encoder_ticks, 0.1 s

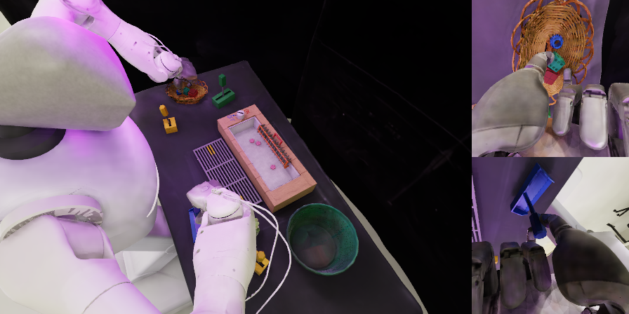R joints 120 -62 -52 124 -119 -4 32, 234 -130 136, -17 4 -98, -25 -97 0, 18, tips -46 -82 197, -43 -108 195, -26 -77 97, -6 -79 92, 12 -86 83. L joints 118 -59 -70 95 -83 0 -37, 414 461 47, -15 34 -93, 91 42 0, 30, tips -48 76 195, -45 117 195, -27 81 94, -5 83 90, 13 89 80. Camera 208 -429 891, 24 47 -85, 89 -46 0
3413,1344,1454,3456,693,1998,2416,18,-46,-82,197,-43,-108,195,-26,-77,97,-6,-79,92,12,-86,83,3391,1372,1255,3132,1109,2051,1631,30,-48,76,195,-45,117,195,-27,81,94,-5,83,90,13,89,80

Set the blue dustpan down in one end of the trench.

3417,1346,1463,3443,720,2009,2406,1,-46,-82,197,-43,-108,195,-26,-77,97,-6,-79,92,12,-86,83,3430,1357,1244,3151,1103,2074,1633,33,-47,77,195,-45,116,195,-27,81,94,-5,83,90,13,89,80
